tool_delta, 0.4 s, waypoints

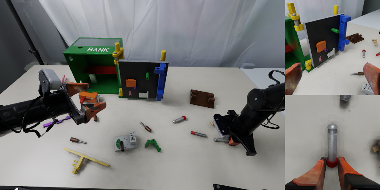R 337 466 232, 7 100 -1, 9 0 100, 20. L -157 287 291, 73 26 64, 65 2 -76, 99. Camera 481, 0 70 72, 100 0 0

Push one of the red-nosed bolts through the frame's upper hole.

R503502484498500499480 L500500500500500500501
